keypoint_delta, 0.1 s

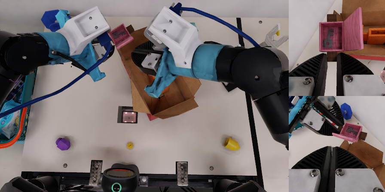R -15 401 210, -71 58 40, 50 1 86, 0. L -101 455 271, 44 74 50, 49 27 -83, 14. Camera 700, -1 96 27, 100 1 0

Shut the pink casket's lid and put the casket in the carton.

R500500500 L510502506498496505513504483
